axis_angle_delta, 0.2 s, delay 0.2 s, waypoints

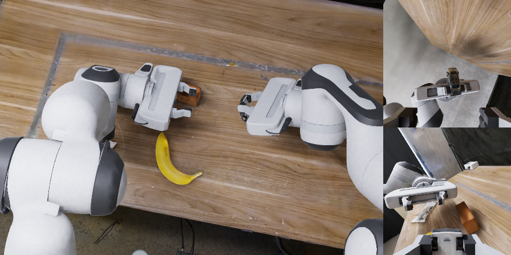R 589 -61 170, 8 93 -37, 84 -26 -48, 27. L 568 77 164, -1 -100 0, 90 -1 -43, 60. Camera 155 -5 1285, 30 5 -95, 18 -98 0

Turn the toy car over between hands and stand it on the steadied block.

right position: -0.5 4.1 0.7; rotation: 0.93 -0.26 0.24 15.4; gripper: 0.0
left position: 0.1 0.1 0.0; rotation: -0.63 0.04 0.78 0.5; gripper: 6.1
